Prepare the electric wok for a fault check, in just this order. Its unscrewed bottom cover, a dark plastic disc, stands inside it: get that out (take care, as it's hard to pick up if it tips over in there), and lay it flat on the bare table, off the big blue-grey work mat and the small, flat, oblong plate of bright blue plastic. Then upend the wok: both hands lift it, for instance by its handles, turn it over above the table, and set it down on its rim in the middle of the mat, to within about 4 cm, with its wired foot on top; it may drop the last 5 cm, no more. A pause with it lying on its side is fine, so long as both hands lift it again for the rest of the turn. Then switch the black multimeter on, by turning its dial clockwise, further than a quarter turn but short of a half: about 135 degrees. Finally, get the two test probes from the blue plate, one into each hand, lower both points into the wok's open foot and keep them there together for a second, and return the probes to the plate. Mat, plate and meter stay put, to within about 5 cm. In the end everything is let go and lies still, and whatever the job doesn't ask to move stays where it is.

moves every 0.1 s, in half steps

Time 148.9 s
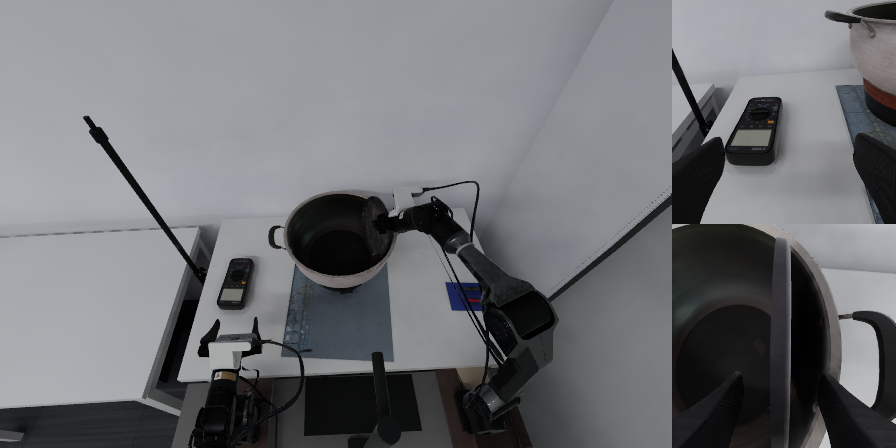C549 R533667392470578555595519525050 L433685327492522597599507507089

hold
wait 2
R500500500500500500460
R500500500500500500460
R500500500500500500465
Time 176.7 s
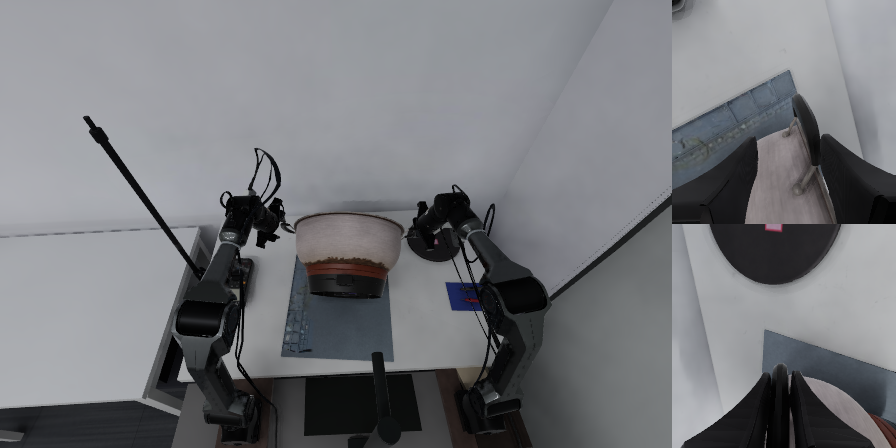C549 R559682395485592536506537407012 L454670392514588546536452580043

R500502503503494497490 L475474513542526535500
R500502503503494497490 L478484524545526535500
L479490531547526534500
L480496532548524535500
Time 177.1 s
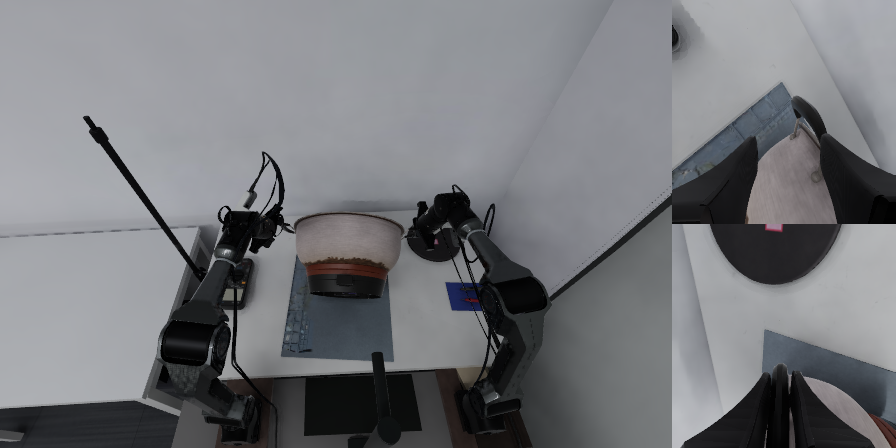C549 R559682395485592536506537407012 L453669389510582557551447568043

L482498531548524535500
L483498530549524537500
L485496529549526537500
L488494529549526537500
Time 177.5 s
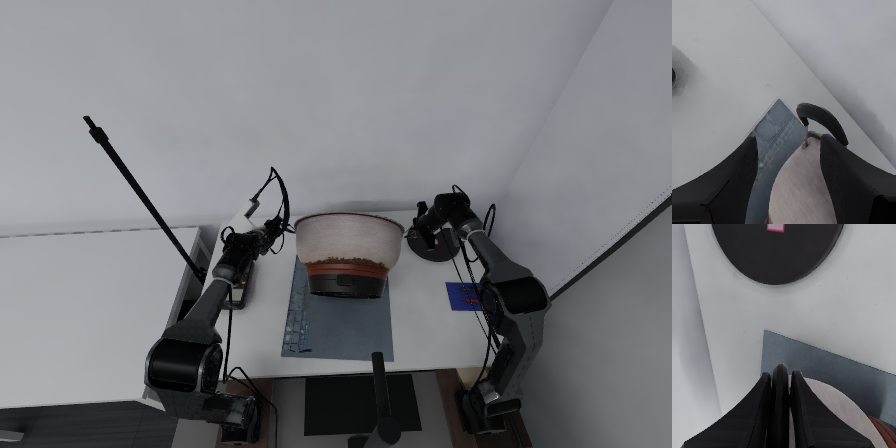C549 R559682395485592536508537408012 L450671386506570571566444550043

L492492528551528538500
L493490529552530537500
L497488531552530537500
L499486533552532537500
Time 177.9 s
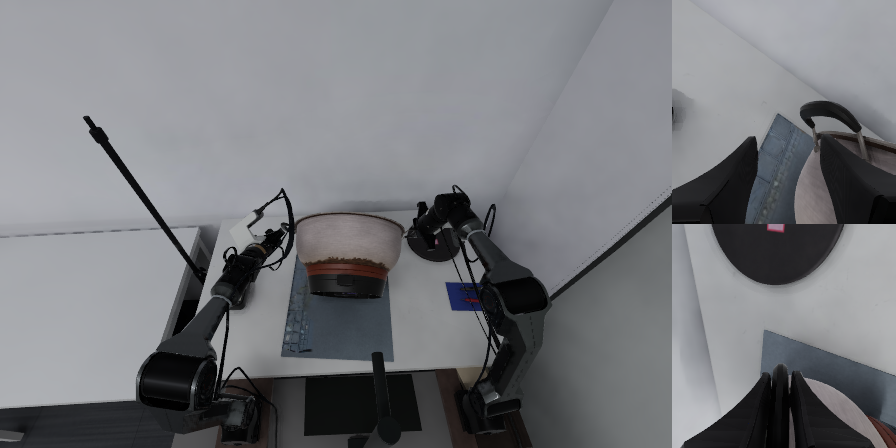C549 R559682395485592536508537408012 L449674385506557582580448531043

L501484533551532536500
L506482535552534537500
L513480537551538536500
L517482538552538534500
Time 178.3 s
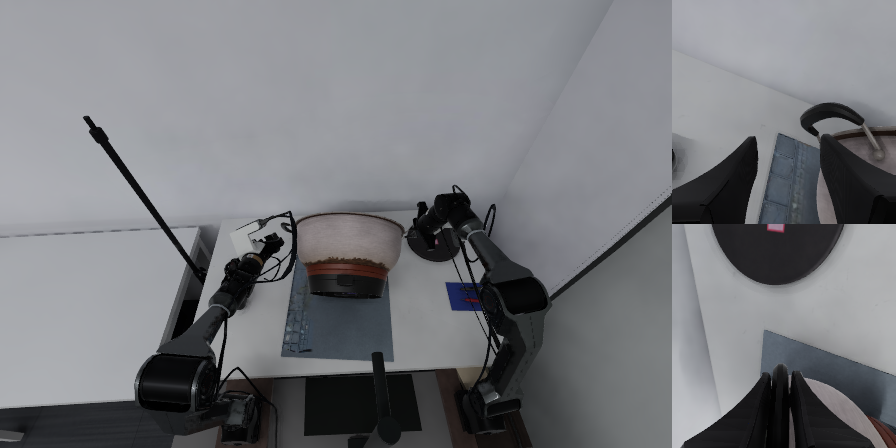C549 R559682395485592536508537408012 L447674386510542590590458510043

L521490537551540533500
L522498536548540532500
L524500535550540531500
L524500535550540531500
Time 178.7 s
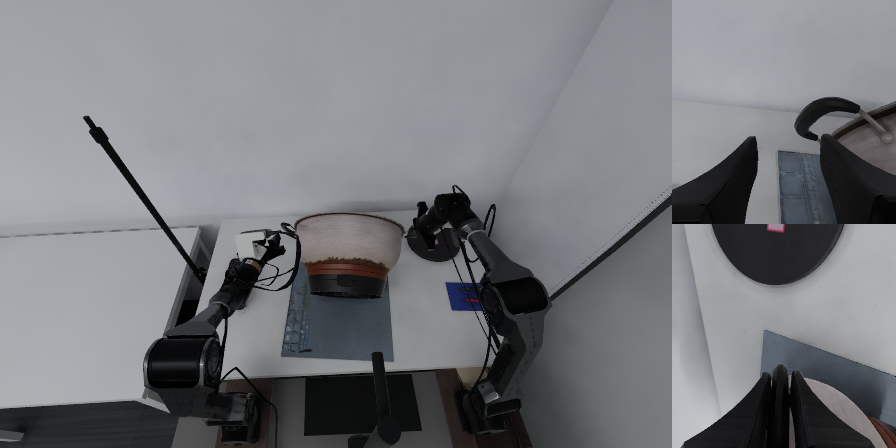C549 R559682395485592536508537408012 L448677389520528594596474487043

L526498533550540528500
L530496535549538527500
L532496535549536524500
L533486543545532519500
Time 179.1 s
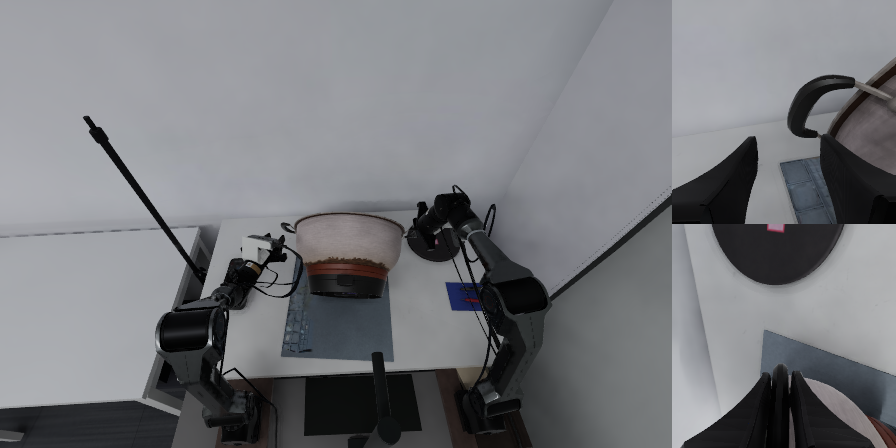C549 R559682395485592536508537408012 L451682394533518593594492468043

L530476545543526514500
L524468535535520507500
L523468530531514503500
L522466529528512500500
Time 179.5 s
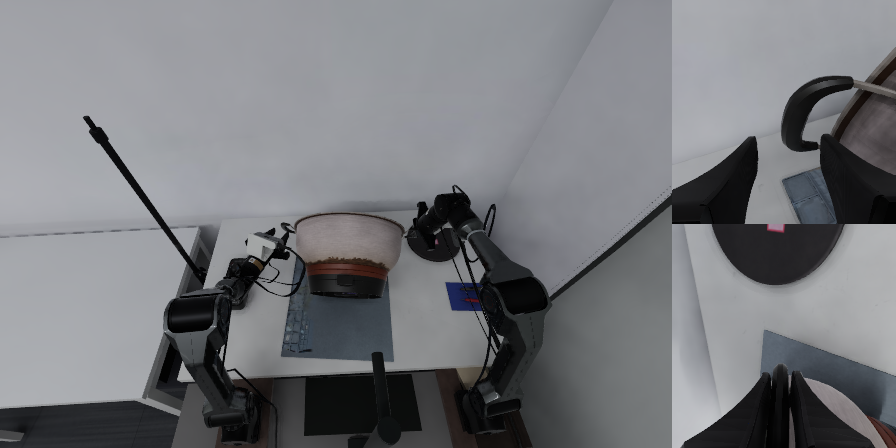C549 R559682395485592536509537408012 L453683399539513591592501460043

L523466528526512499500
L521464524524510498500
L518466519523510496500
L518468519523510496500
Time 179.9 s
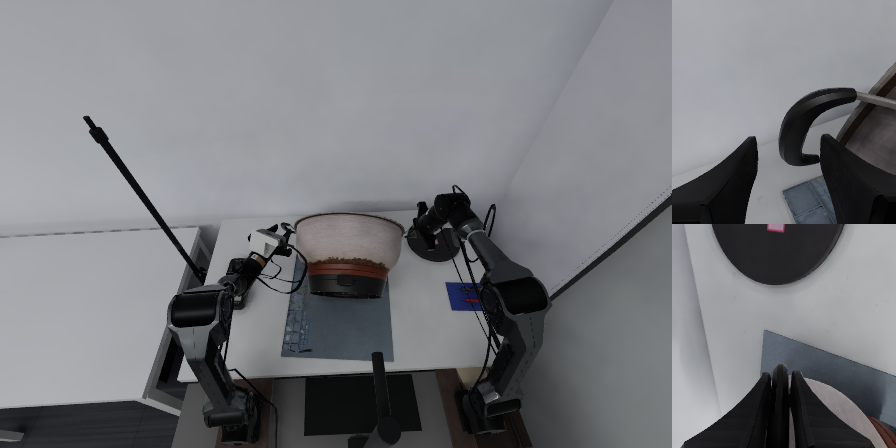C549 R559682395485592536509537408012 L455682402541512591591503459043

L518470521523510496500
L521468522523510496500
L517468517520508496500
L515468511520508496500
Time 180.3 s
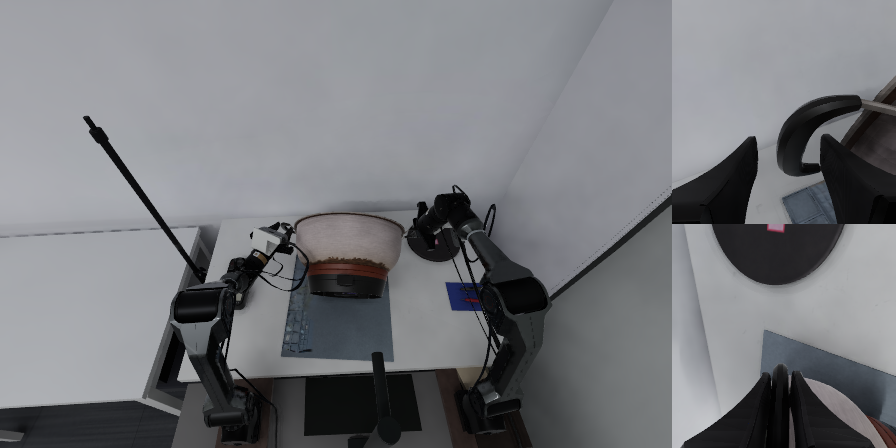C549 R559682395485592536509537408012 L456682404542511590591504458043

L511470509520506496500
L509472508520506496500
L509472508520506496500
L509472508519506495500
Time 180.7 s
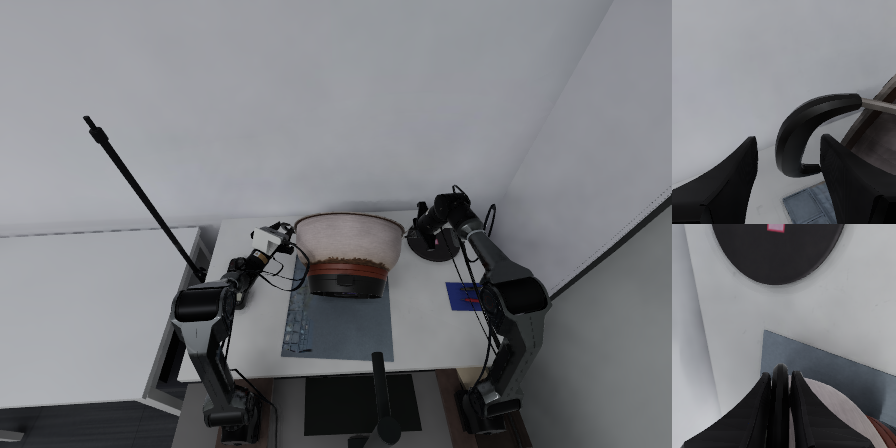C549 R559682395485592536509537408012 L456682404542511590590505457043

L508468506519506495500
L507468502516506494500
L507472499513504494500
L503480497509504495500
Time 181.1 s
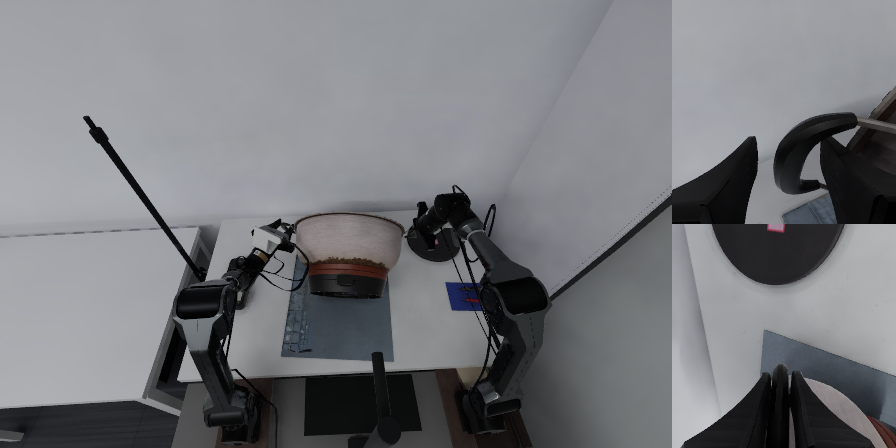C549 R559682395485592536509537408012 L457679405544504590590506456043

L502488499506502498500
L499496498
hold
hold
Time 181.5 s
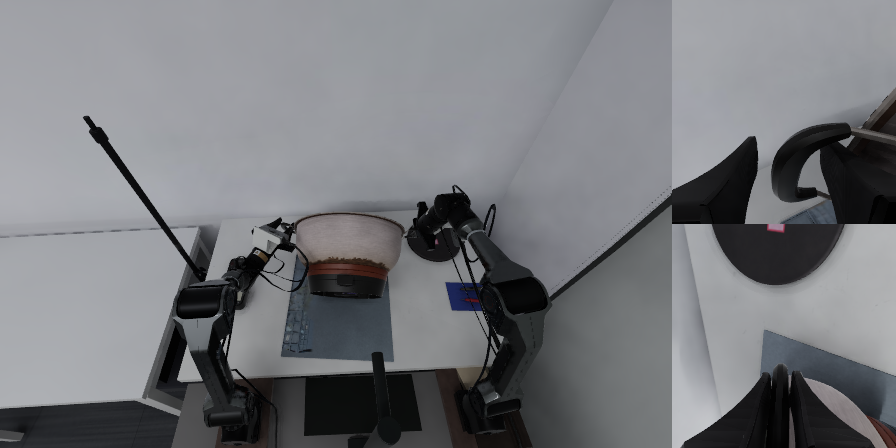C549 R559682395485592536509537408012 L458678405545502589589506455043

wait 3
L501502502
L504502505498502501500
L505500506
L506500508498504501500
L505502506
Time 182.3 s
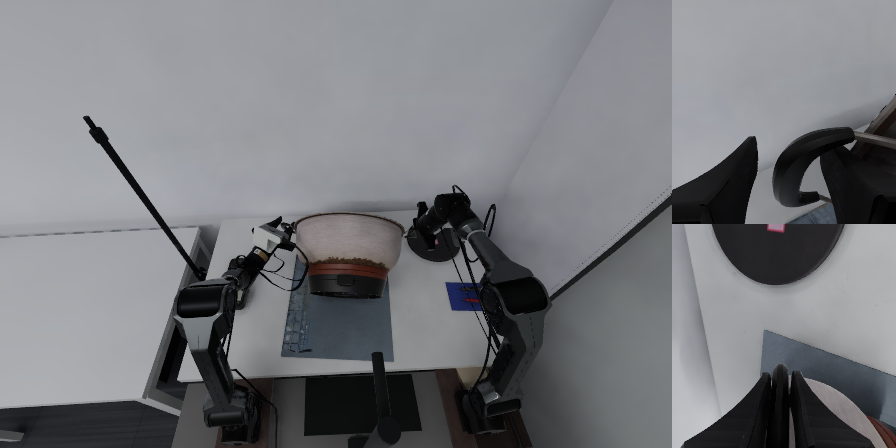C549 R559682395485592536509537408012 L458678406545501589589507455043

L503504503
L501504502
hold
hold
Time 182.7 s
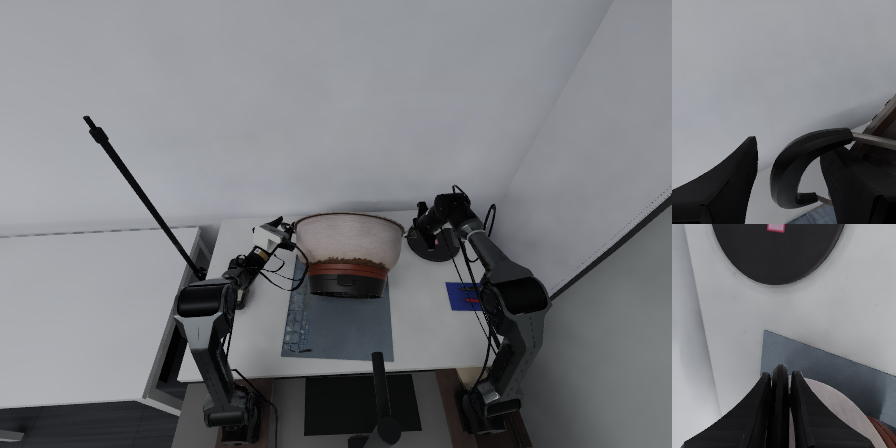C549 R559682395485592536509537408012 L459678406546502589588507454043

hold
hold
hold
hold
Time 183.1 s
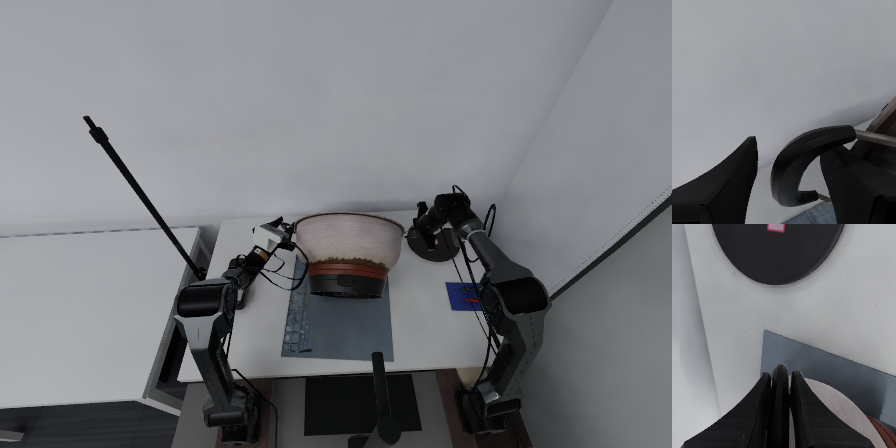C549 R559682395485592536509537408012 L458678406546503589588506454043

hold
hold
R500500500500500500531 L500498500500500500460
R500500500500500500531 L500498500502500499460
R500496500501504502522 L500496500502500499474
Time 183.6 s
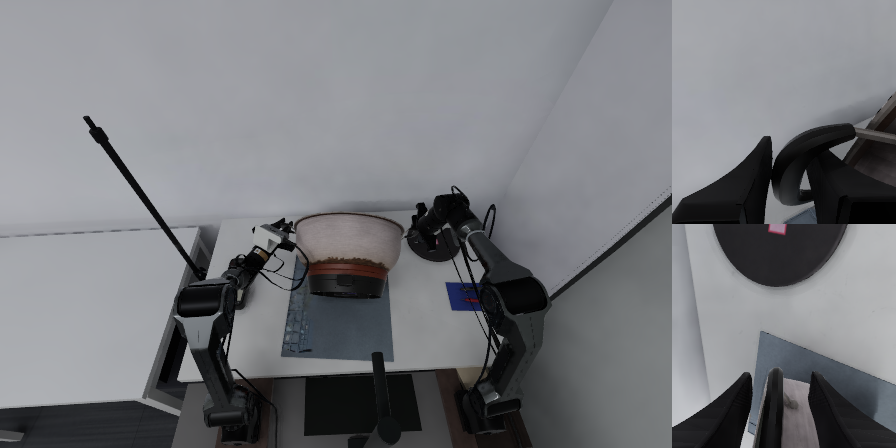C549 R559683395486592535513537408040 L458679406546503589588509454022

R497490503501508504500 L502494499502500496479
R499478496506504500500 L502494499500500494479
R501466489510498494500 L502494499500500494479
R504450483520490486500 L502494499500500494490
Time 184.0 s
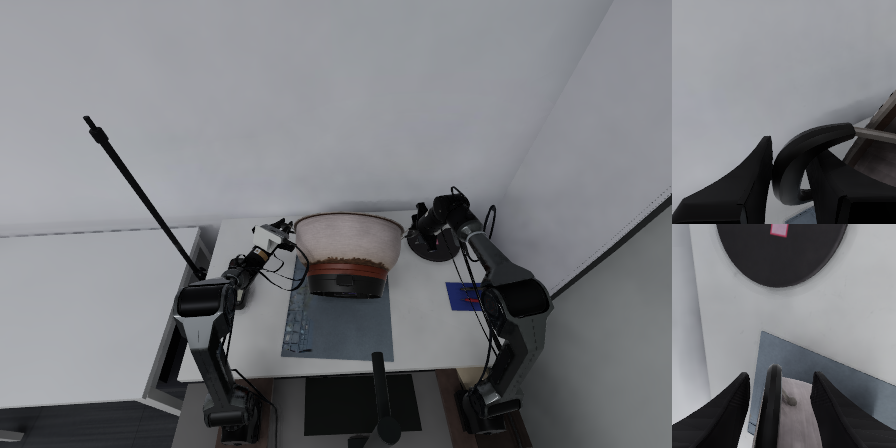C549 R559681393488592537515539409041 L458679406546504589588509454022

R506440479524486482500 L502494499500500494490
R509440479526484478500 L502494499500500494490
R507444481526484478500 L502494499
R508454485528482477500 L502494499
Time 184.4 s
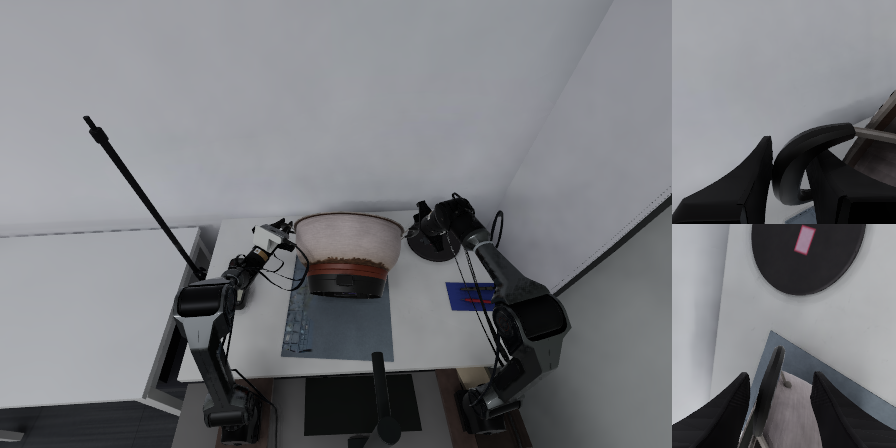C549 R560673390493588547528547416041 L458679406546504589588509454022

R509460489528480477500 L502494499
R509472495529478475500 L502494499
R507480499529476475500 L502496499
R507488502529474475500 L502496499
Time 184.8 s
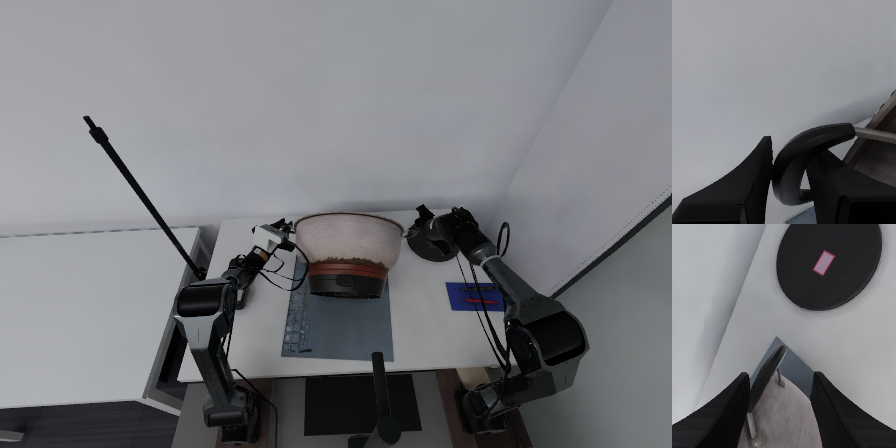C549 R561669386498582558546552428041 L458679406546503589588509454022

R505490503530472477500 L502496499
R504492505530468477500 L502496499
R503494503533466477500 L502496499
R501494504533464477500 L502496499
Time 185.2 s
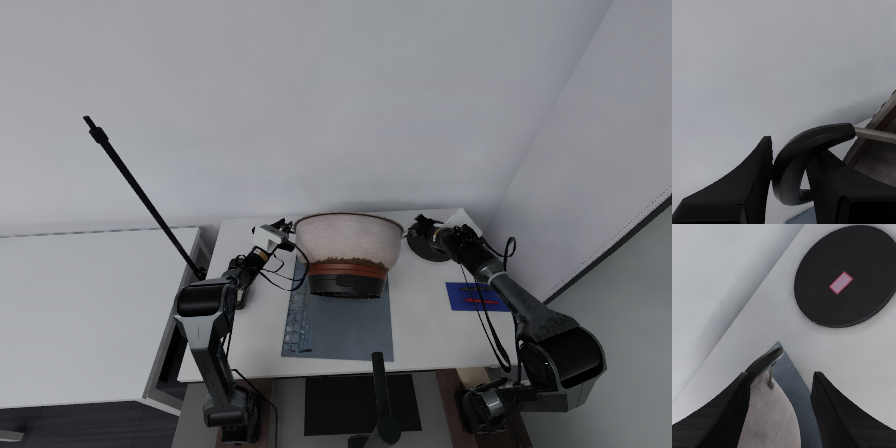C549 R562670384496572569567554448041 L458679406546503589588509454022

R501494504534464479500 L502496499
R504494505533466480500 L502496499
R503494503534466482500 L502496499
R501494504535468483500 L503496500
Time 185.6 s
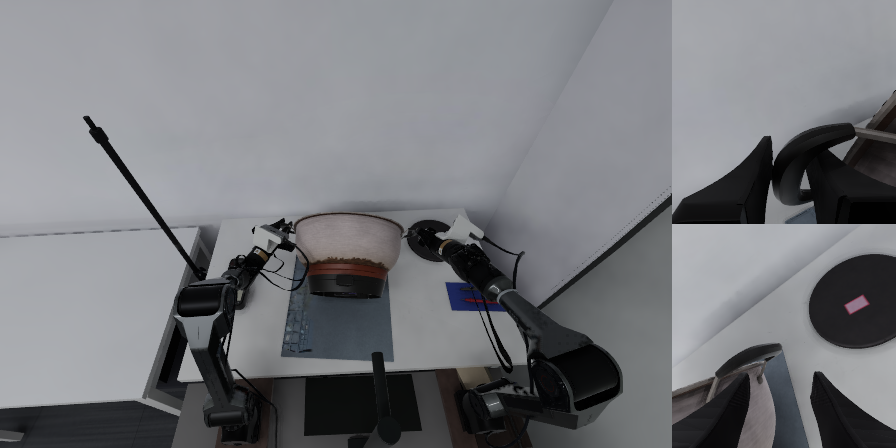C549 R563672382489562578582550472041 L458679406546503589589509454022

R498492507537470485500 L502496499
R498490510537474487500 L502496499
R498488513537476487500 L503496500
R497486515537480487500
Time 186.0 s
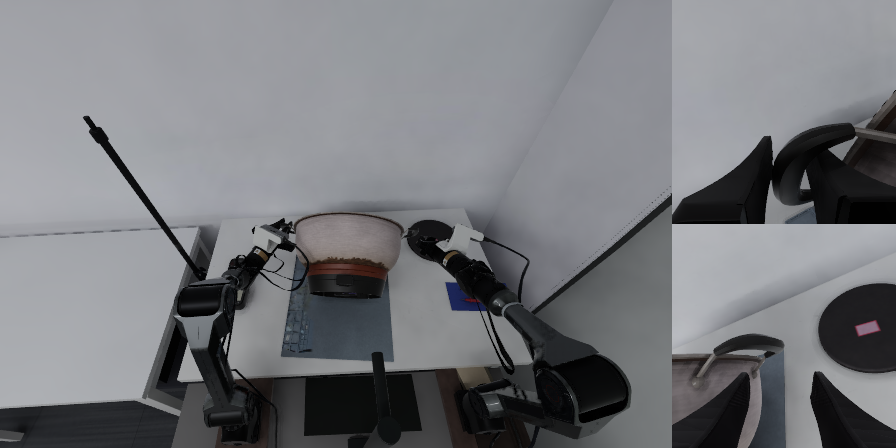C549 R564673381482551584590542494041 L458679406546503589589509454022

R496486517537482487500
R496486519537484487500
R497486521538488489500
R498490525536492490500
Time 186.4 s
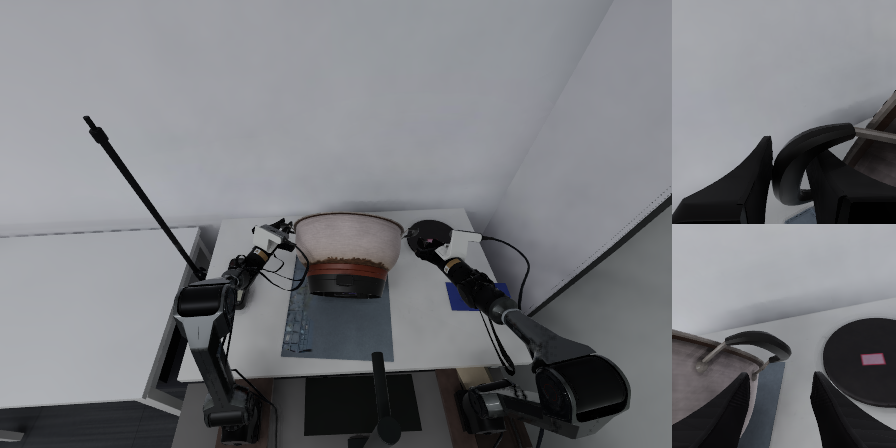C549 R563673381477538590595530511041 L458679406546503589589508454022

R500498528533494490500
R503500529533498490500
R503500529535498489500
R503500531535500489500
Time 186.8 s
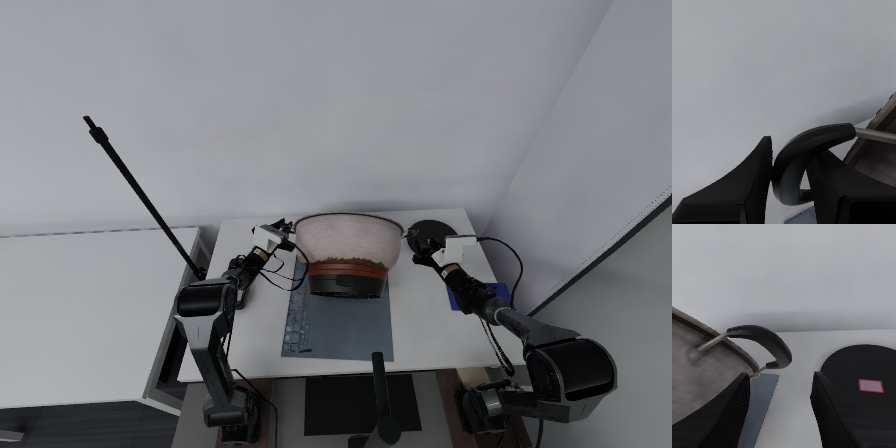C549 R562676383475527593596517521041 L458679406546503589589508454022

R503498531535498489500
R501498533535496489500
R500498534534496487500
R498496538532494489500
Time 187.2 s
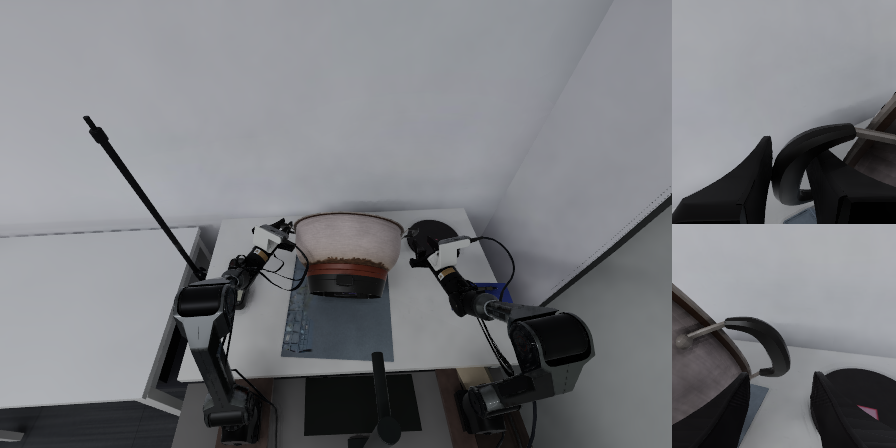C549 R561679387473517595596502527041 L458679406546503589589507454022

R497494539531494490500
R495486546526494494500
R494476549524496498500
R498470541520498502500
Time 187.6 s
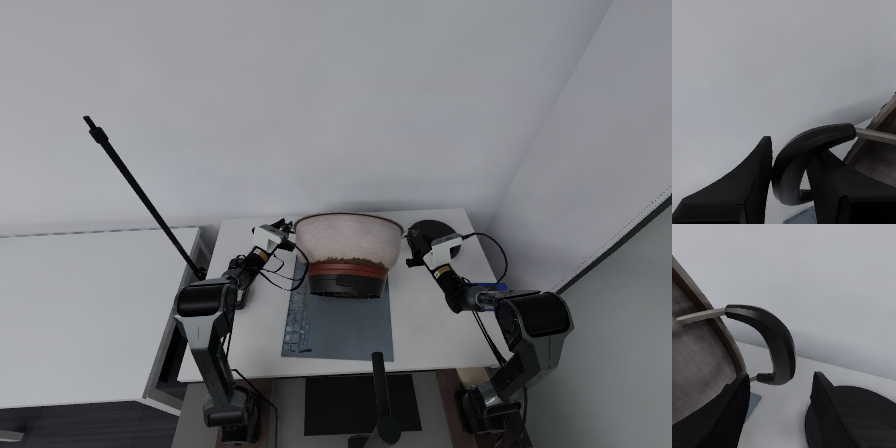C549 R559682392469512594594492532041 L458679406546503589589507454022

R498470535518500506500
R500468534516500507500
R500468534516500507500
R500468531515500508500
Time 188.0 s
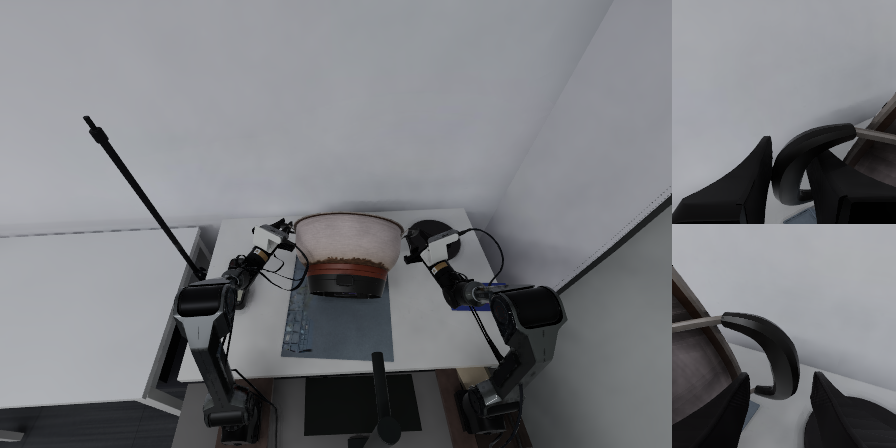C549 R558682395468511594594489534041 L458679406546503589589507454022

R502468530515502508500
R503468531515502508500
R503466529513502510500
R504468523513502510500
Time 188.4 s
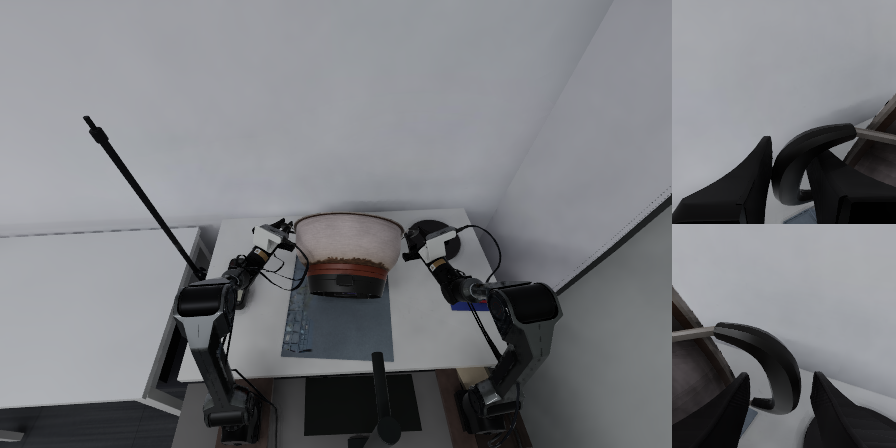C549 R557682397467509594593488534041 L458679406546503589589507454022

R505470519511504509500
R506472516511504509500
R507472515511504509500
R506472513511504509500
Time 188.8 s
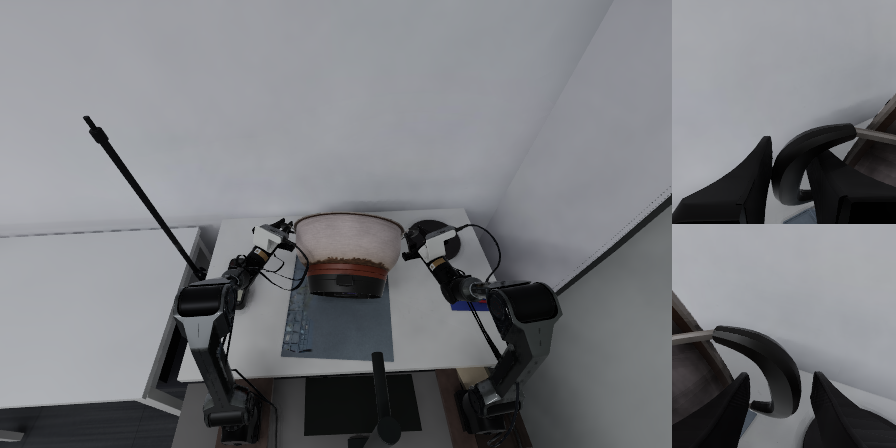C549 R557681398467509594593487534041 L458679406546503589589507454022

R506472513511504509500
R505474512509502511500
R505480509508502509500
R504490505502502506500
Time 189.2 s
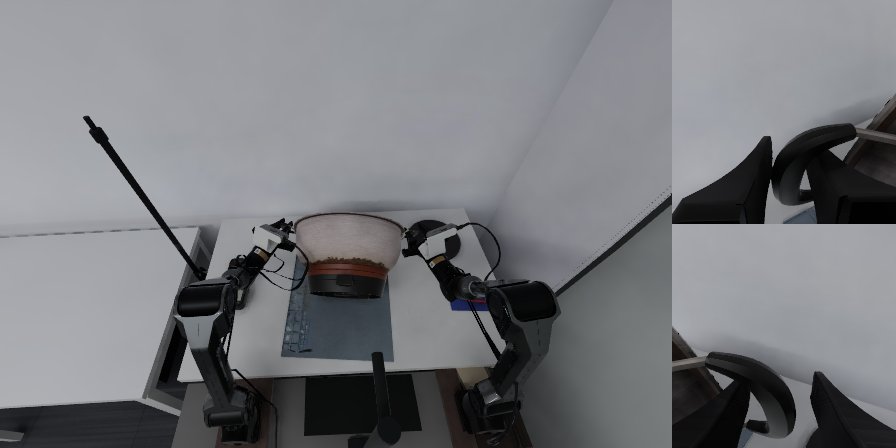C549 R557678399467504594594489533041 L458679406546503589589507454022

R507496502
R506498500
hold
hold
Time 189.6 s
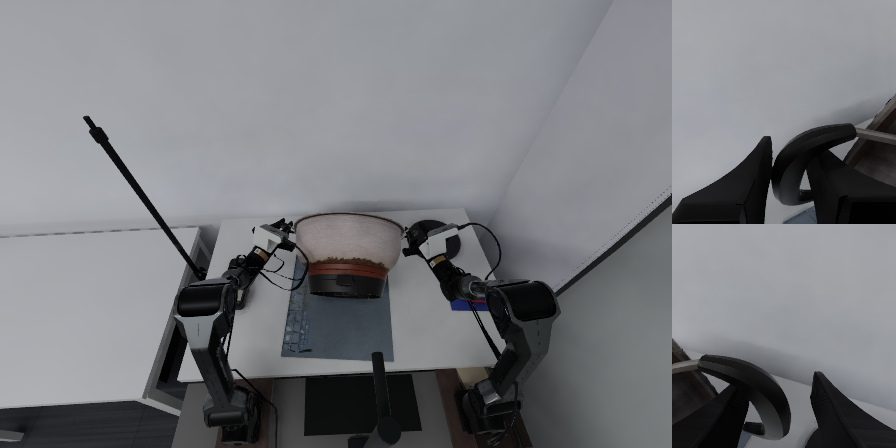C549 R557678400468504595594490533041 L458679406546503589589507454022

hold
hold
hold
hold
hold
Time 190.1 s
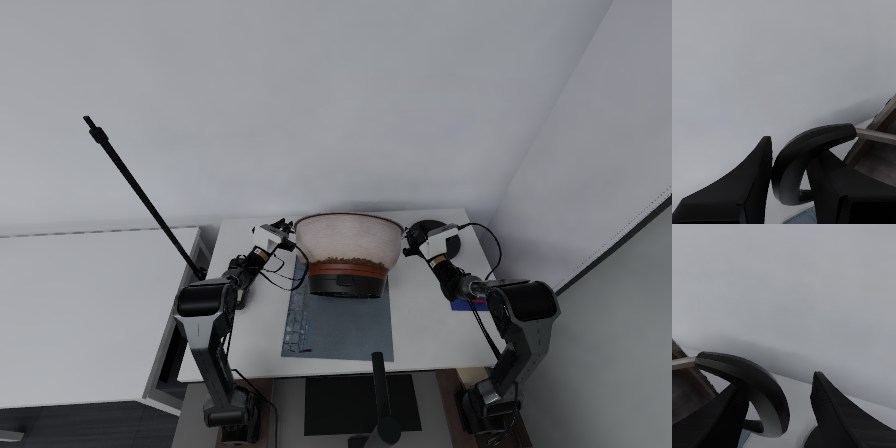C549 R557679400468505595594490532041 L458679406546503589589507454022

hold
hold
hold
hold
hold
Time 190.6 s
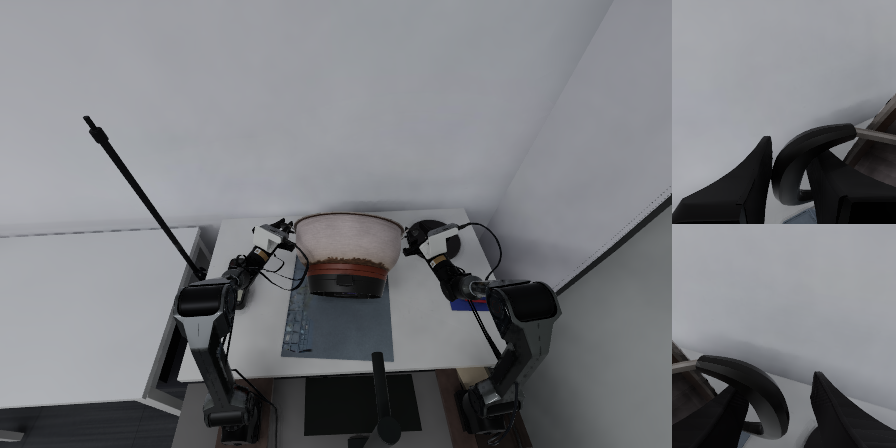C549 R557678400468504595594490532041 L458679406546503589589507454022

R498502501500500500460
R498500501500500500460
R500500500502500499474
R506500500500502503480
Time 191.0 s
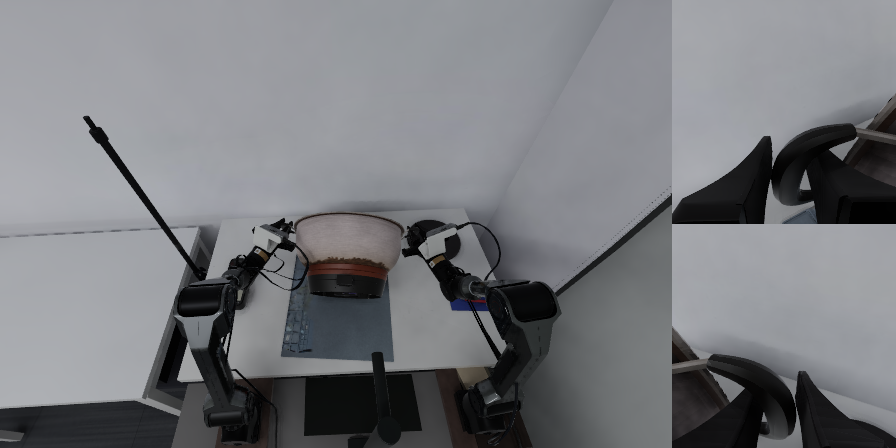C549 R556678399467505594594488533020 L458679406546503589589507454022

R504500502501502504481
R504500502501502504481
R504500502
R504498502
R504498502
R504498502
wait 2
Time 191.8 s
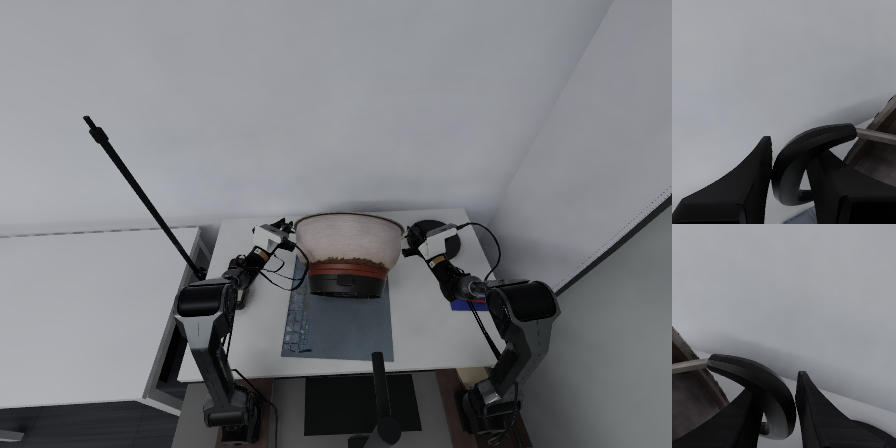C549 R557678399467504594594488533020 L458679406546503589589507454023

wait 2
R503488500 L499490498
R503480500 L499482498
R502464493 L500468494500502500490
R503450485 L499454490
